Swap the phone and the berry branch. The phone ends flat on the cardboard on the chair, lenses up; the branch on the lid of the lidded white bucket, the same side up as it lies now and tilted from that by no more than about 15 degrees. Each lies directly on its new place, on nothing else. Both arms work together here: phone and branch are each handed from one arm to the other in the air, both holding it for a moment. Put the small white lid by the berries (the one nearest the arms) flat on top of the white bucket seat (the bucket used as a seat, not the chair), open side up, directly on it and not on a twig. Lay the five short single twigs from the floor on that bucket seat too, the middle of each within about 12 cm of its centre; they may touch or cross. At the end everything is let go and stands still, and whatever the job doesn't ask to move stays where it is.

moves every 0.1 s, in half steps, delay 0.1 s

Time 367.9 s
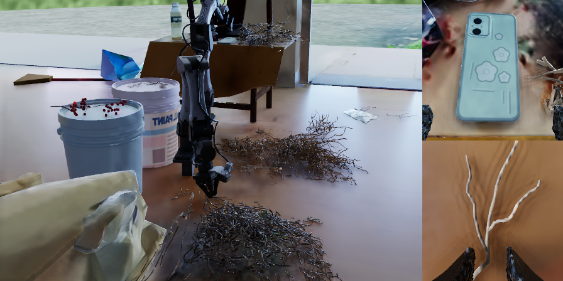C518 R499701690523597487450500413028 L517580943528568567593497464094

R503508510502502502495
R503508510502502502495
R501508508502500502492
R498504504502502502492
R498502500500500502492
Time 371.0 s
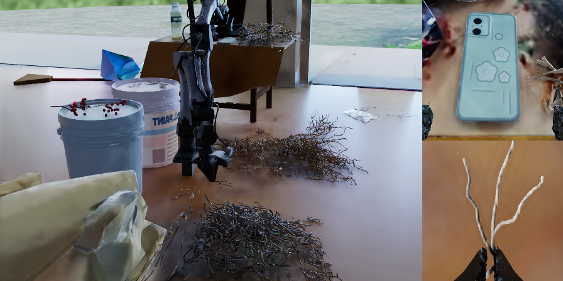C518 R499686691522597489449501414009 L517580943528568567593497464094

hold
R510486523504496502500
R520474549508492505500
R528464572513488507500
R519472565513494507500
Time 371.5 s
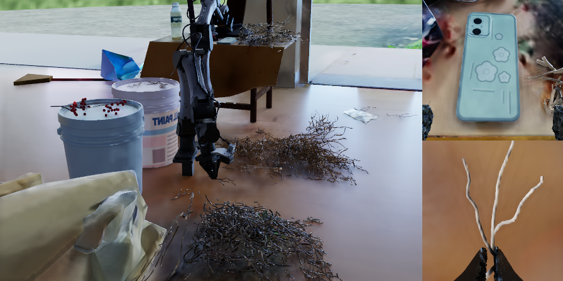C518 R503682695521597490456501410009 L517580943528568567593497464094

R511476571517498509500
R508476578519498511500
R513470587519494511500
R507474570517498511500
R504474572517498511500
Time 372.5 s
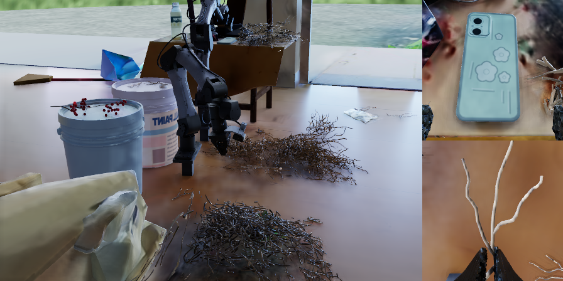C518 R511670722514599505473509404009 L517580943528568567593497464094

R495464587515494511500
R491472569513498511500
R489460587515496511500
R486448607519494513500
R486428629521490510500
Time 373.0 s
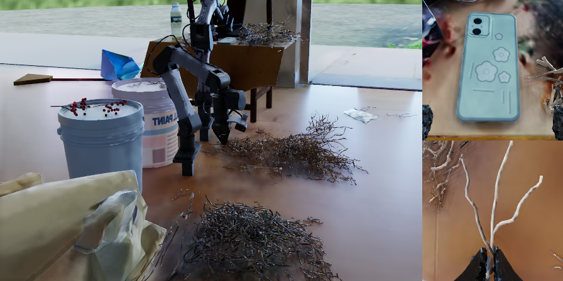C518 R512662737510599510486511402009 L517580943528568567593497464094

R478420634523492512500
R466418633527498516500
R460416627527500518500
R451412624530502520500
R447410620530502520500
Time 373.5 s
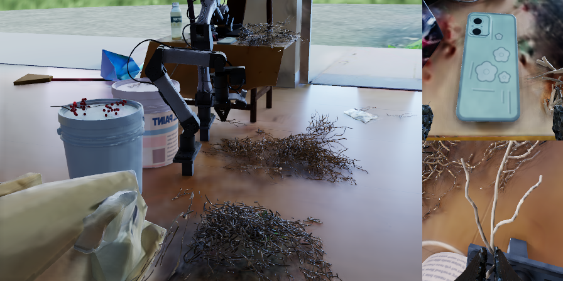C518 R510641765507597523505523403009 L517580943528568567593497464094

R439410615528502522500
R432412612528502524500
R424414606526500524500
R420418602524498524500
R413424601524494522500
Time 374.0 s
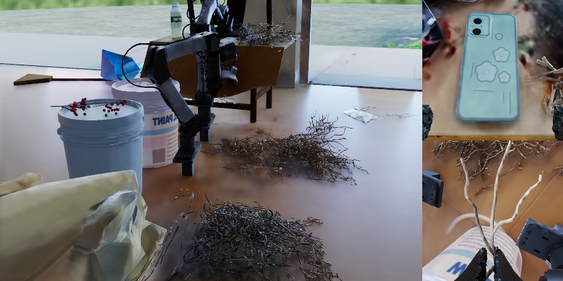C518 R497622787500592539518539410009 L517580943528568567593497464094

R411428599524490520500
R420442586523492516500
R434454577523494510500
R448462576525496506500
R454460580530494500500
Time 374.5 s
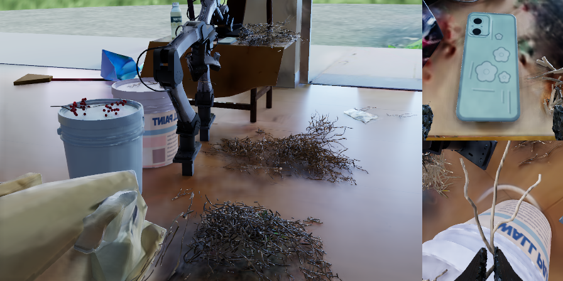C518 R480613798487587547530549418009 L517580943528568567593497464094

R456456584538494493500
R466458577537498491500
R461456573542498493500
R458458573542500495500
R453464572538498497500
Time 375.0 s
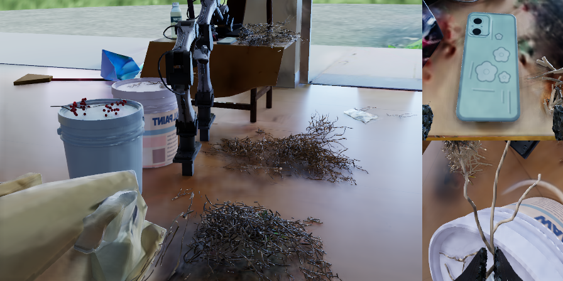C518 R467606806483578561542561433009 L517580943528568567593497464094

R445468564534500499500
R440468559532500504500
R430468554533500506500
R452472550527506508500
R449476538519506509500
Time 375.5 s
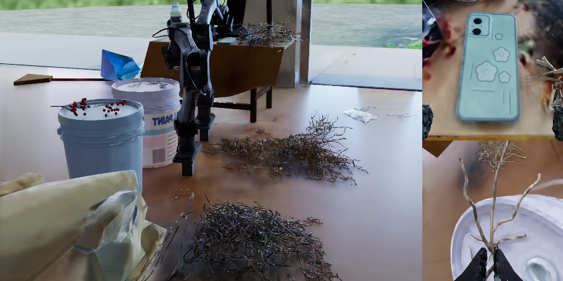C518 R452601811475568569550570448009 L517580943528568567593497464094

R440480529511504509500
R419484520505496508500
R438482523507500508500
R439486515498502506500
R436492501492500503500
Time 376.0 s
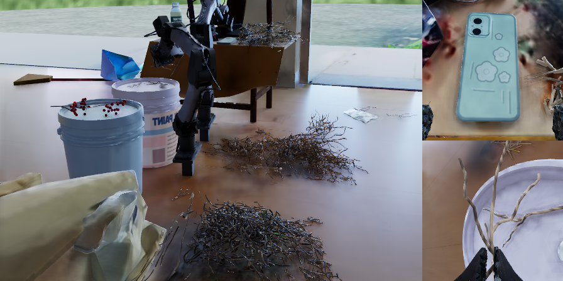C518 R439601809469569565553569451009 L517580943528568567593497464094

R423490486488496501500
R447498492488500499500
R457514483481502491500
R456524471477502486500
R449522464477498484500
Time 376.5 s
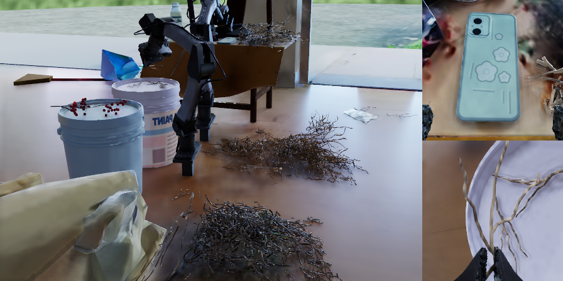C518 R427599804466576556559564450009 L517580943528568567593497464094

R454532455472498478500
R464538451470500472500
R475536458476502476500
R485542459478504472500
R493544462482506471500
